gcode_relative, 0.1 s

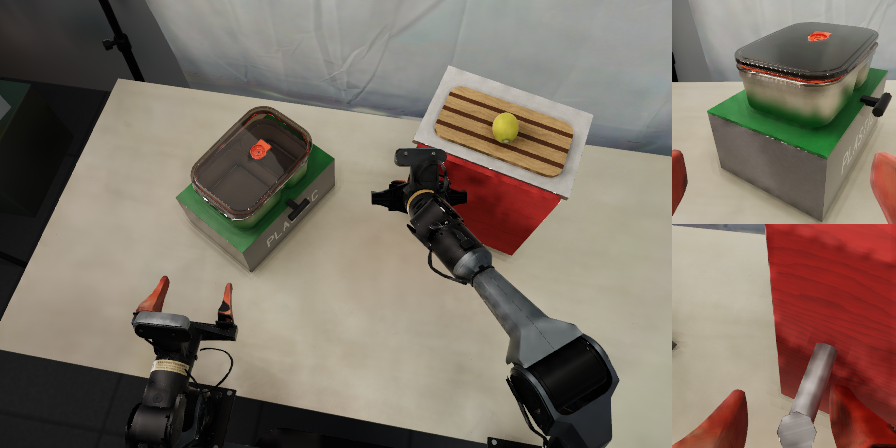R 445 -34 181, 66 11 -74, 16 -99 0, 46. L 184 306 194, 98 6 -18, 5 -100 -6, 99. Camera -19 33 970, 42 7 -90, 17 -99 0

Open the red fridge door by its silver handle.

T1 G91 G1 X-0.6 Y0.0 Z-0.1 A0.2 B0.0 C0.0 S40.2
